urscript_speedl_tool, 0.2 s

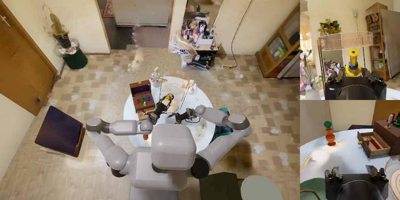R 161 1276 483, -83 55 -9, -11 1 99, 73. L 151 1032 588, 59 -1 81, 81 10 -59, 43. Camera 1331, 0 88 48, 100 0 0

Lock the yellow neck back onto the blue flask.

speedl(in_tool([0.000, 0.000, 0.000, 0.00, 0.00, 0.00]), a=5) # right
rq_move(39) # right
speedl(in_tool([-0.053, -0.006, 0.050, 0.02, -0.25, -0.01]), a=5) # left
rq_move(255) # left
